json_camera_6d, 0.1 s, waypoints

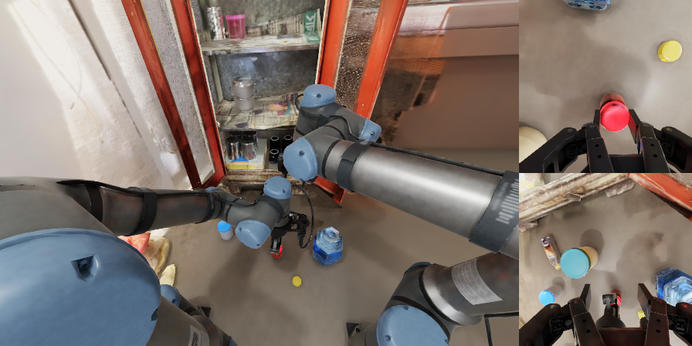R 121 29 681, -6 68 73, 93 31 -22, 59. L 67 273 731, 6 76 64, -23 64 -74, 36. Camera 744, -6 -76 -65
{"right": {"position": [0.121, 0.029, 0.681], "rotation": [0.374, -0.659, 0.653, 0.926, 0.311, -0.216], "gripper": 0.059}, "left": {"position": [0.067, 0.273, 0.731], "rotation": [0.972, 0.101, -0.211, -0.226, 0.639, -0.736], "gripper": 0.036}}

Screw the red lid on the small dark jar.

{"right": {"position": [0.121, 0.029, 0.681], "rotation": [0.372, -0.659, 0.654, 0.927, 0.305, -0.219], "gripper": 0.059}, "left": {"position": [0.066, 0.274, 0.732], "rotation": [0.828, 0.323, -0.458, -0.557, 0.562, -0.611], "gripper": 0.000}}
